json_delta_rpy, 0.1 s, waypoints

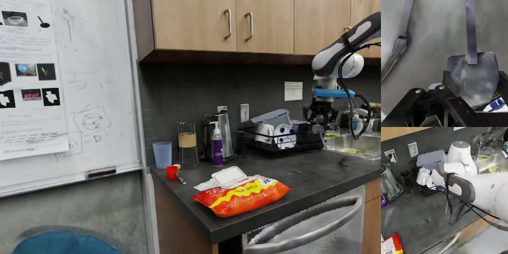R 526 -212 156, 5 11 -99, 57 81 12, 56. Camera -105 669 333, 91 -38 -14, -39 -92 -6

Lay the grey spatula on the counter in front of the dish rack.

{"arm": {"position": {"x": 5.1, "y": 8.4, "z": -13.4}, "rotation": {"roll": 3.5, "pitch": 4.8, "yaw": -3.5}, "grip": 0.18}}
